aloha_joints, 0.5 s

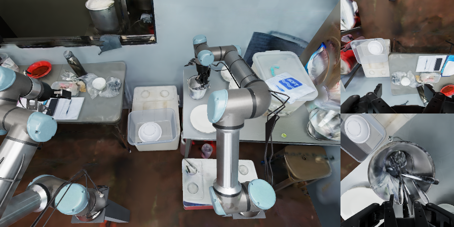R joints 95 -51 63 -91 -100 139, 690 -254 142, -18 -20 -96, 74 -68 1, 33. L joints 72 -125 112 -104 -81 -15, 382 461 424, 48 2 -88, 1 100 3, 88. Camera -133 -27 1054, 55 0 -84, -2 -100 -2
[1.262, -2.187, 1.951, -1.808, -1.408, -0.258, 1.00, 1.654, -0.882, 1.095, -1.586, -1.751, 2.421, 0.38]

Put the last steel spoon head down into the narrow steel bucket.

[1.262, -2.187, 1.951, -1.808, -1.408, -0.258, 1.00, 1.642, -0.927, 1.013, -1.499, -1.717, 2.405, 0.61]
